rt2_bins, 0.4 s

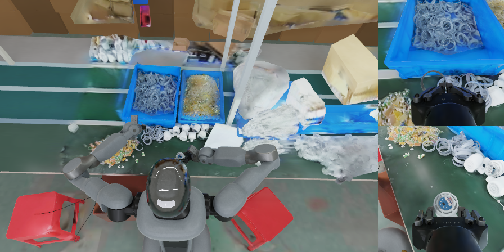R 420 -17 66, 31 53 -79, 86 -50 0, 52. L 629 266 145, 61 -4 -79, -6 -100 0, 3. Camera -185 -48 1427, 54 -2 -84, 1 -100 2

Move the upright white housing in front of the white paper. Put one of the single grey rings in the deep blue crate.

0 121 91 128 128 128 128 226 172 137 140 128 134 135 255
